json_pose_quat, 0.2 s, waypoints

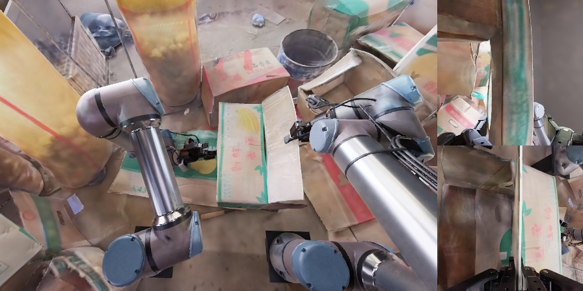R 374 -229 380, 1 58 -82, 3 82 58, 5. L 390 41 250, 0 -82 57, 0 57 82, 80. Camera 82 0 945, 42 3 -91, 3 -100 -1
{"right": {"position": [0.374, -0.229, 0.380], "rotation": [0.001, 0.016, 0.953, 0.302], "gripper": 0.005}, "left": {"position": [0.390, 0.041, 0.250], "rotation": [0.886, 0.464, 0.001, -0.001], "gripper": 0.080}}

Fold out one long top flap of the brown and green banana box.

{"right": {"gripper": 0.000}, "left": {"position": [0.388, 0.023, 0.264], "rotation": [0.885, 0.466, 0.000, 0.002]}}
